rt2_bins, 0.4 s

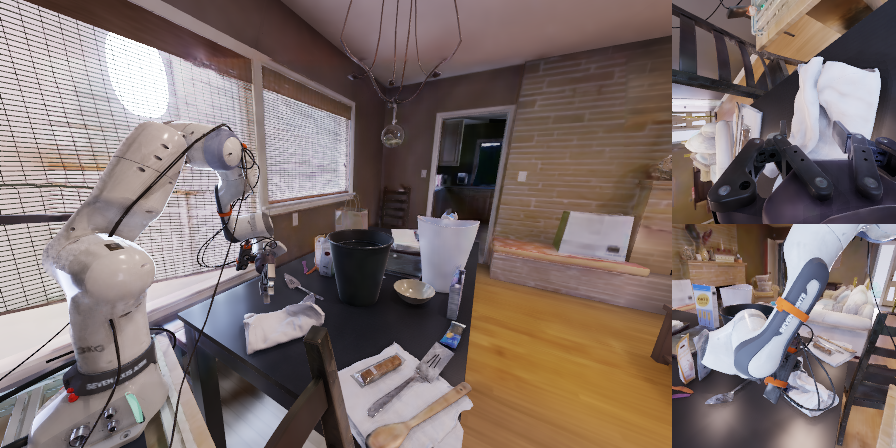R 385 88 105, -36 -75 -55, 2 58 -81, 60. Camera 25 -601 544, 69 69 -23, 71 -71 1

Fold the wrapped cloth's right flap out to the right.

0 127 116 120 129 128 128 83
